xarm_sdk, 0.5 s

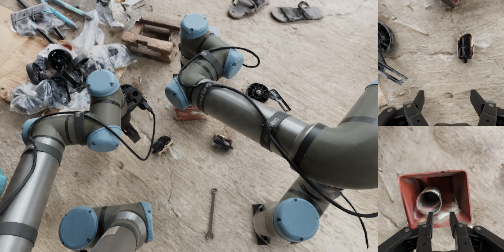R 467 -33 186, 0 0 -100, 0 -100 0, 30. L 315 204 163, 0 0 -100, -75 -66 0, 80. Camera -41 -8 999, 41 -1 -91, -3 -100 -1
right.set_servo_cartesian([467.4, -33.0, 185.6, 179.7, -0.2, 0.2])
right.set_gripper_position(293)
left.set_servo_cartesian([314.8, 204.0, 163.1, 179.8, 0.2, -48.6])
left.set_gripper_position(774)

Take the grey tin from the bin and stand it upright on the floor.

right.set_servo_cartesian([469.3, -32.6, 148.3, 179.7, -0.1, 0.2])
right.set_gripper_position(286)
left.set_servo_cartesian([314.6, 204.0, 163.0, 179.9, 0.2, -48.7])
left.set_gripper_position(778)
